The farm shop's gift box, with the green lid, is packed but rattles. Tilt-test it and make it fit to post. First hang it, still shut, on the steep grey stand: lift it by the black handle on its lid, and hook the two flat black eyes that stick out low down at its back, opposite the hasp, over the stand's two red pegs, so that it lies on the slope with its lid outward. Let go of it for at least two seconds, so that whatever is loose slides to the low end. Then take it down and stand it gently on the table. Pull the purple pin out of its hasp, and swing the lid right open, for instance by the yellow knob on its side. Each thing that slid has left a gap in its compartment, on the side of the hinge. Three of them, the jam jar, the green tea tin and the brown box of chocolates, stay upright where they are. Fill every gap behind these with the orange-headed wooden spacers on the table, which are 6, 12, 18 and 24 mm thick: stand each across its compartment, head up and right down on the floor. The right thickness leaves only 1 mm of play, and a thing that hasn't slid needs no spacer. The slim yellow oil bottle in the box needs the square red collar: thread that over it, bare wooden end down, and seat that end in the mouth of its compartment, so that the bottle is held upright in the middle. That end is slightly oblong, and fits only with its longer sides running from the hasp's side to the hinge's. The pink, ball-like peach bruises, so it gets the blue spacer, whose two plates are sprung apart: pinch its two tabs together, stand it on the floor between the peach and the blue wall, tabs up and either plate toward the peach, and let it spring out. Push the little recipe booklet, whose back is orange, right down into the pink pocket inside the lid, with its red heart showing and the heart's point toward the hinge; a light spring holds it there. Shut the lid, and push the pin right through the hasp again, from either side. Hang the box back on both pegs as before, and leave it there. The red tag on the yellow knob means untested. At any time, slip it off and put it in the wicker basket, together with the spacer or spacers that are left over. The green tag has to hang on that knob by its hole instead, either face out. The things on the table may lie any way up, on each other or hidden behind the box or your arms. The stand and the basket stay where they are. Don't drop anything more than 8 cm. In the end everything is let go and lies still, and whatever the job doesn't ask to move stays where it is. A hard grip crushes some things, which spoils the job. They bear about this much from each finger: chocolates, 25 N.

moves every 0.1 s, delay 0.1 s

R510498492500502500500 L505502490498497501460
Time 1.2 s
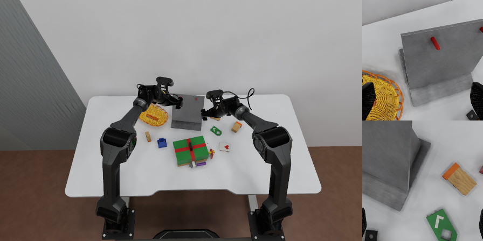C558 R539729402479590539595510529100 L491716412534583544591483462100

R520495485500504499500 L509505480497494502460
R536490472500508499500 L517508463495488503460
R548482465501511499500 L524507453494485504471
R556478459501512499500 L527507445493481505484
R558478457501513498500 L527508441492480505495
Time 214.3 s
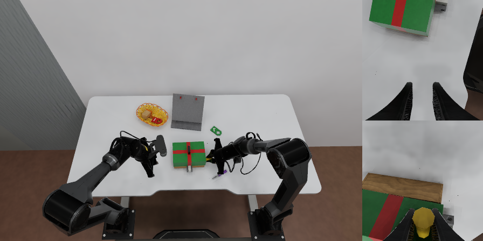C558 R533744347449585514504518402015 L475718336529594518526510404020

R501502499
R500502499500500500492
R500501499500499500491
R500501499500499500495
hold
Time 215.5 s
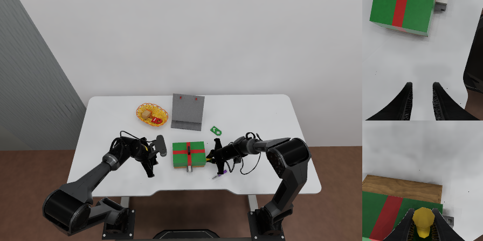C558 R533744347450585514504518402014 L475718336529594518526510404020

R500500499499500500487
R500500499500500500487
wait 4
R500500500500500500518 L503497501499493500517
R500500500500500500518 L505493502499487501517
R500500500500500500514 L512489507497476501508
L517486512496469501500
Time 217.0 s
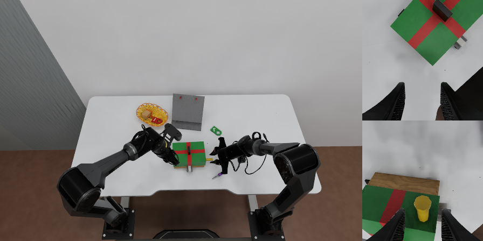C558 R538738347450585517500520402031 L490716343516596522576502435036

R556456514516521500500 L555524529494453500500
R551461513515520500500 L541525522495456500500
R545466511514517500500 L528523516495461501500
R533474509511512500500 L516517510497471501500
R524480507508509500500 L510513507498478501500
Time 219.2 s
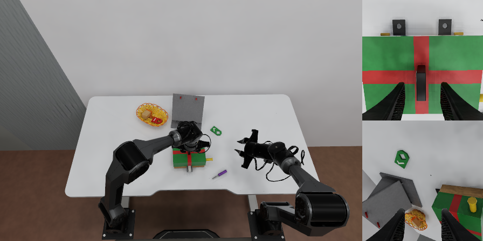C558 R563718353461576552469543415031 L511732355498598517600501504036

L498513504
L498508503
L498505503
L498503502
L498503502
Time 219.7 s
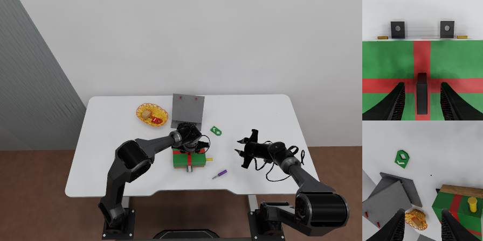C558 R563718353461576552469543415031 L511735356498598517600501504036

L498503502
L498503502
L499502501500500499463
L499501501500500499463
L500500501500500499479
L500500500500500500491
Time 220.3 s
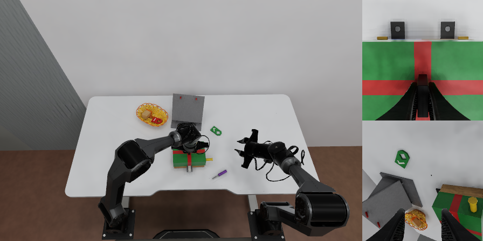C558 R563718353461576552469543415031 L510736356499598518600501504010

L500500500500500500491
L500500500500500500491
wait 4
R500502499503493494507
R499503498506486488507
R498506497511473478500
R498509496515464471500
R499510496518457466500
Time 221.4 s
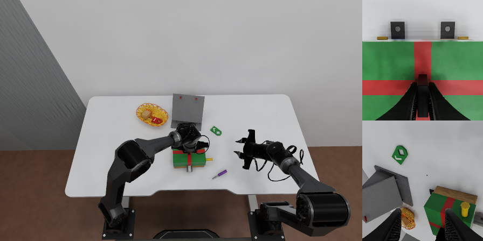C558 R562719352461577551490551415037 L510736356499598518600500504010

R499512495519455464500
R499514494519453464500
R499516493518452464500
R498516492518451464500
R498517492517451464500
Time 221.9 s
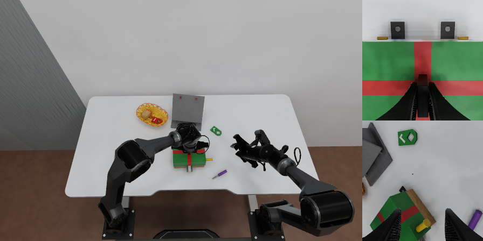C558 R560722350466580549562559448037 L510736356499598518600500504010

R498519492516451465500
R498519492515450466500
R497519491515449466500
R496519490514448467500
R496520490513448468500
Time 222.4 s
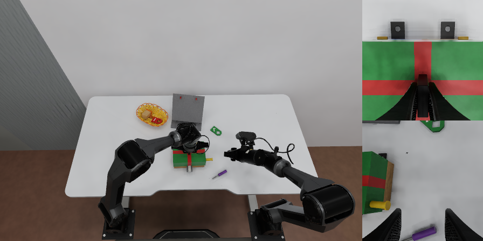C558 R557727348469583546595526517037 L510736356499598518600500504010

R496521490512447468500
R495522489510447469500
R495523488508446470500
R494524486505446471500
R494524487503445472500
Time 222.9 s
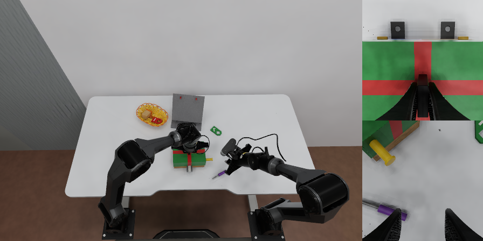C558 R555734343474589537560485579037 L510736356499598518600500504010

R493524487499446474500
R493524485496446475500
R493525484492451477500
R494525484489455478500
R496522485488464481500
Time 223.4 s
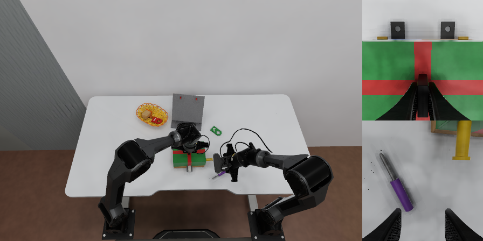C558 R550742339483597518487480597037 L510736356499598518600500504010

R498520486488471483500
R500516488490480487500
R501513490492485490500
R503509492494491493500
R504506495496494496500
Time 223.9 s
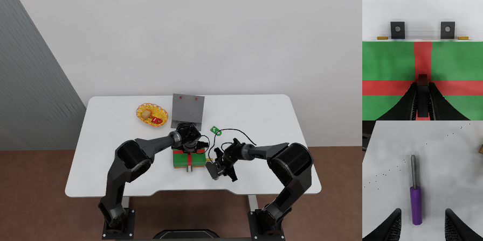C558 R548748335496600503456496590037 L510736356499598518600500504010

R504504496498496497500
R504504496498497497500
R504504496498498497500
R504504496498498498500
R503503497
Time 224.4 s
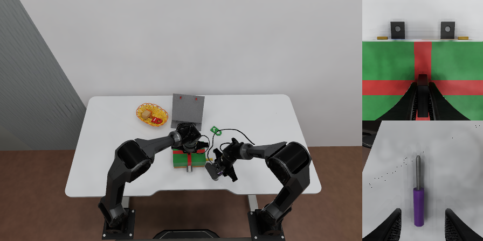C558 R548748335498600501453498588037 L510736356499598518600500504010

R503502498
R502502498
R502501499
R502501499
R501501499
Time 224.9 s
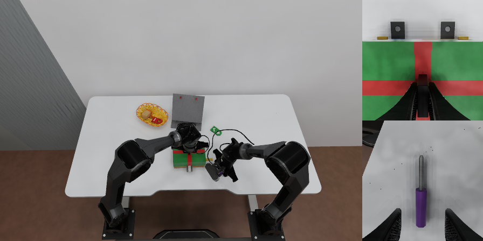C558 R548749334499600500452499588037 L510736356499598518600500504010

hold
R501509499
R501518500
R500520502
R498518504502501501500
